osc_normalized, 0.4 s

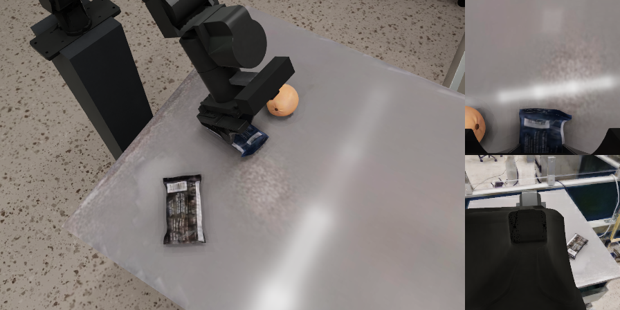R 450 19 24, 56 4 -83, 4 -100 -2, 46. Camera 658 -235 556, -30 35 -89, 75 66 1

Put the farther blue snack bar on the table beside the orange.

[0.001, -0.002, -0.004, 0.000, 0.000, 0.000, 0.97]
